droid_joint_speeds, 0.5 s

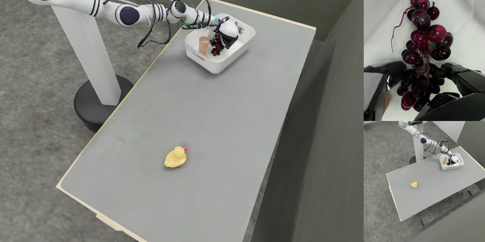R joints 54 -109 -135 22 -29 -21 61, 617 -103 28, 9 15 -98, 85 -52 0, 47, tips 15 34 153, 16 108 157, -2 74 90, -21 74 81, -41 76 77. Camera 13 -780 816, 25 44 -86, 86 -50 0

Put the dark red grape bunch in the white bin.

[0.00, 0.01, 0.00, 0.06, 0.07, -0.03, -0.07, 0.16, 0.005, -0.026, -0.002, 0.003, 0.017, 0.002, 0.000, 0.000, 0.000, 0.000, 0.000, 0.000, 0.000, 0.000, 0.000]
